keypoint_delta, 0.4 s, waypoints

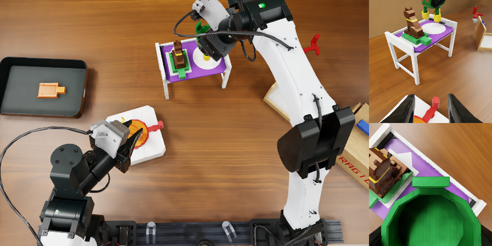R 66 692 440, -36 88 31, 62 -2 78, 64. L -120 703 209, 57 30 76, 80 0 -60, 31. Camera 903, 0 95 30, 100 0 0

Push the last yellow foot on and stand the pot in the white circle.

R504507489503497508486500489 L500500500497500503504500497
